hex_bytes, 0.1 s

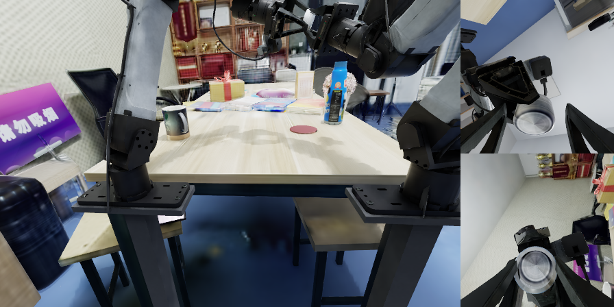R 206 -79 608, -40 -39 83, -17 92 35, 40. L 194 -81 619, 89 29 -36, 46 -46 76, 68. Camera 231, -2 40 92, 100 6 0

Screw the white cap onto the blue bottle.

800800800800800800FFF7F6804801800800800504
